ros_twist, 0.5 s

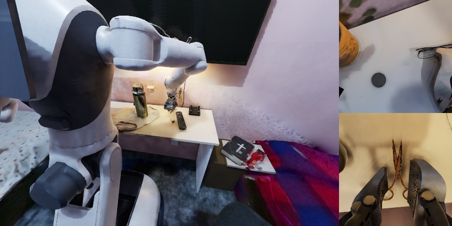R 434 -291 14, 0 0 -100, 18 98 0, 21. L 352 459 231, 75 -30 -59, -36 -93 1, 121. Camera -359 -406 545, 81 13 -57, 16 -99 0

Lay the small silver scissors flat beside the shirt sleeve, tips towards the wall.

right_twist: {linear: {x: 0.001, y: -0.001, z: -0.003}, angular: {x: -0.01, y: -0.01, z: -0.01}}
right_gripper: {position: 0.000}
left_twist: {linear: {x: 0.000, y: 0.000, z: 0.000}, angular: {x: 0.00, y: 0.00, z: 0.00}}
left_gripper: {position: 0.121}
